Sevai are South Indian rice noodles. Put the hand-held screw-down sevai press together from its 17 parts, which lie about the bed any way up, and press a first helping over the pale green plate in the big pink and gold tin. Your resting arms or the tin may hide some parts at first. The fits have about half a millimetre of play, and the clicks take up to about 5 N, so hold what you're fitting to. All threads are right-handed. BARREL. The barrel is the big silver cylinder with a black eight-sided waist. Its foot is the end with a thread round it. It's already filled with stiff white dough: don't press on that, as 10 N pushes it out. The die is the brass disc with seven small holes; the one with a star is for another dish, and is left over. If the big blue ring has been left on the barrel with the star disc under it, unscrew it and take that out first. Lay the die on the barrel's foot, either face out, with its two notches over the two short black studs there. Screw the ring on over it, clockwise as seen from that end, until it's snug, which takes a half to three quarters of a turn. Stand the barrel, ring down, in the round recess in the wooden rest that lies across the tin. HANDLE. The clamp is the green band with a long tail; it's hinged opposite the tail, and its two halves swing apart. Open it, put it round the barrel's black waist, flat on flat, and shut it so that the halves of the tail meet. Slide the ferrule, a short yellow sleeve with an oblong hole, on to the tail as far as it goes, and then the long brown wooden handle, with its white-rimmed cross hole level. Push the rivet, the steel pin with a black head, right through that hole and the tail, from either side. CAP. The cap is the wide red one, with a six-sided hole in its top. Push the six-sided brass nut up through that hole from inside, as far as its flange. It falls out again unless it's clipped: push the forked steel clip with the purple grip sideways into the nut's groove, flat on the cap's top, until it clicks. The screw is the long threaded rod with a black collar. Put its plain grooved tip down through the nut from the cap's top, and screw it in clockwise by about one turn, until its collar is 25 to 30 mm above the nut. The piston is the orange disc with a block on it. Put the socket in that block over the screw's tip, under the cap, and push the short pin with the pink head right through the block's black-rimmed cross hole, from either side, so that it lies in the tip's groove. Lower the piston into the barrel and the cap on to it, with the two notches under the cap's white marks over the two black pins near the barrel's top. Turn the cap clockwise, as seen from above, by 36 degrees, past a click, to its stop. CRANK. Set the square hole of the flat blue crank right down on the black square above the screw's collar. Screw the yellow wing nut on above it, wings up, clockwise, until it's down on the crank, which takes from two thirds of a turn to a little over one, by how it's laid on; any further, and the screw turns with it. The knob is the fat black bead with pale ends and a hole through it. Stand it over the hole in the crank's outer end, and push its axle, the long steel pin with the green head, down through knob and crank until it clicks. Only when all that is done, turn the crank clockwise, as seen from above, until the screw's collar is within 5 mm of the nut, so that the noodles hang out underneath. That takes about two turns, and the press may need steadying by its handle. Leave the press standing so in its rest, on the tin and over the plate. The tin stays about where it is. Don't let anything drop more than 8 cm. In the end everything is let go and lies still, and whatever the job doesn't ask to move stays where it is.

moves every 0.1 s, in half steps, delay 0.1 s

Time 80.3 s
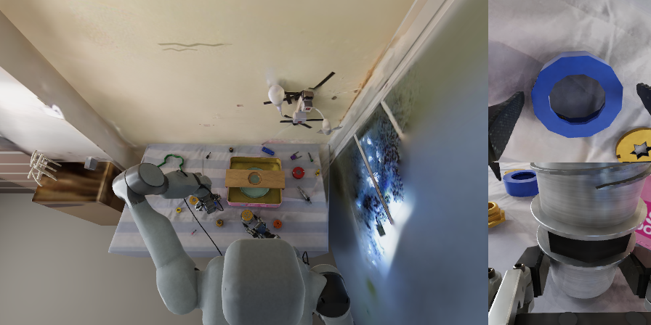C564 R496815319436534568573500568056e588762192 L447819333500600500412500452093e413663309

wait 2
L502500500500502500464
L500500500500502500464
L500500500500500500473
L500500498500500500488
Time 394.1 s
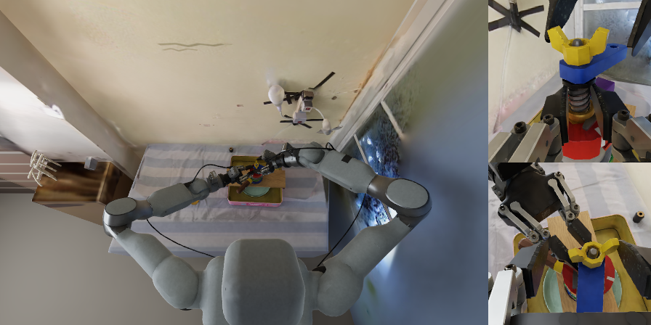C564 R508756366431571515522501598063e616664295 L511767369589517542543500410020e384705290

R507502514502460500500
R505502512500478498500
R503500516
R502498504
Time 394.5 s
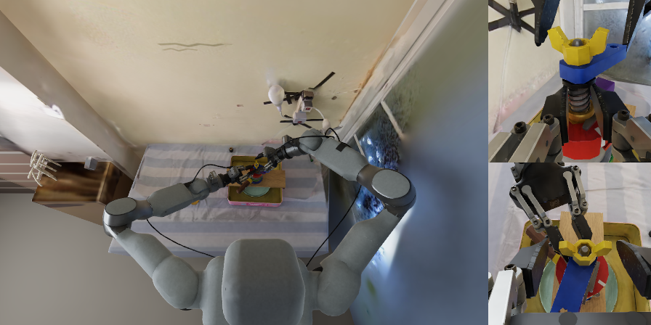C564 R509756368429571500500500600063e610665302 L511767369589517542543500410020e384705290

hold
hold
R500500500500500500465
R498500500500500500465
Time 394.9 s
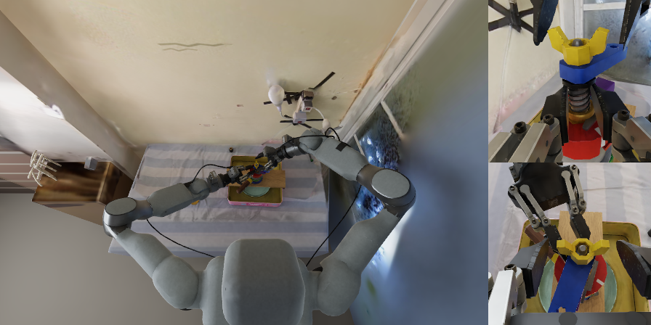C564 R509756368430571500500500600059e609665302 L511767369589517542543500410020e384705290

R500500500500500500475
R500500500500500500487
R500500500500500500487
R500500500500500500487
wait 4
R500500502500516500490
R500500502500530500490
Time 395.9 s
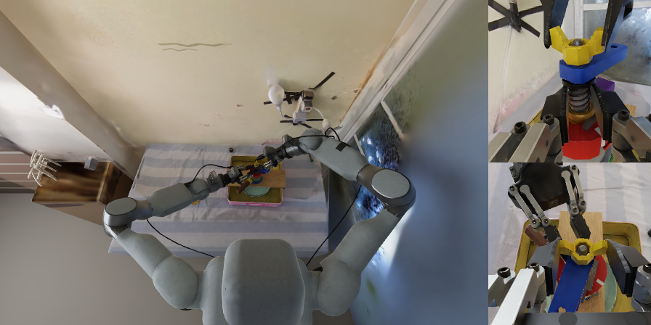C564 R508756368430571503504501600043e611665300 L511767369589517543543500410020e384705290

R500500496502534502490
R500500496502534500490
R500500496500536500490
R500500496500538500490
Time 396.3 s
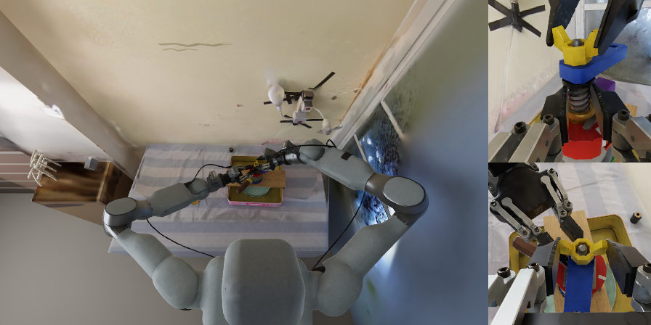C564 R508756369432571519527500596043e616664295 L511767369589517543543500410020e384705290

R500500496500540500490
R500500496502540500490
R500500496502542500490
R500500496500542500490
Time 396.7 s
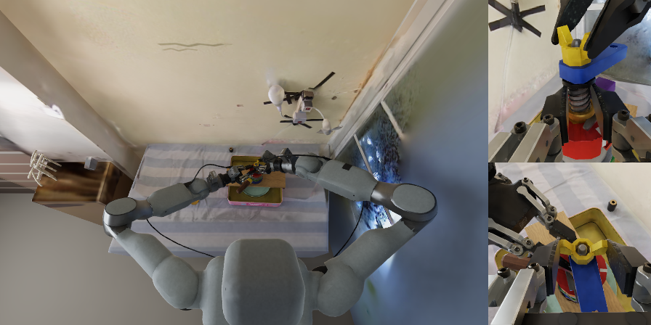C564 R509756369442570541559501581043e620664291 L511767369589517543543500410020e384705290

R500500494500522498490
R498500494
Re504510498
Re504510498
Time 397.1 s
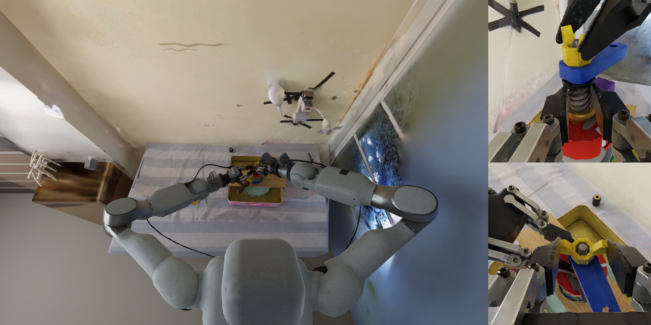C564 R509756369448571547567500575043e621665291 L511767369589517542543500410020e384705290

hold
hold
R500500500500514500490
R500500500500530500490
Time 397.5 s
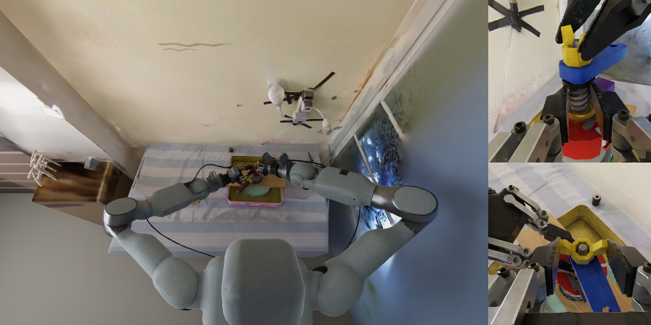C564 R509756369449571549570500571043e620666292 L511767369589517542543500410020e384705290

R500500498500538500490
R500500498500542500490
R498502498500540498490
R498502498502534498490
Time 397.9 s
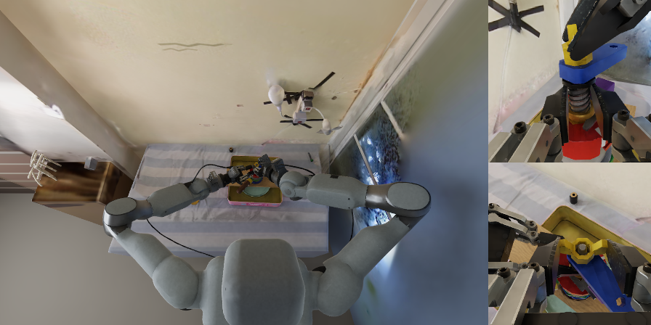C564 R510756369464571561586501550043e617665295 L512766369589517542543500410020e384705290

R498500498502518500490
R496502498
hold
hold
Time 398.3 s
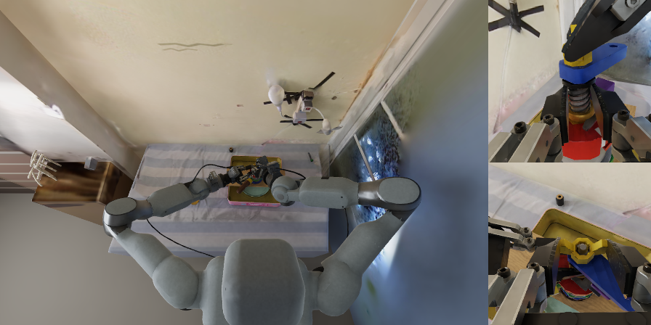C564 R510756369472570565592500540043e611665300 L511767369589517542543500410020e384705290

hold
R500500500498518500490
R500500500498536500490
R500500500500544498490
R500502500500546500490
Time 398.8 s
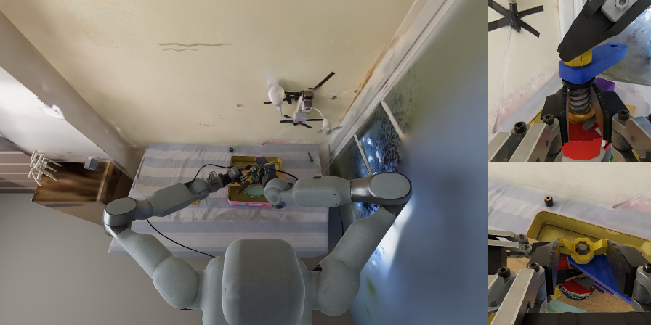C564 R510756369484571569597500523043e605665305 L512766369589517542543500410020e384705290

R498502500500544500490
R498502502500544500490
R498502502500542500490
R498502502500538500490e418488525
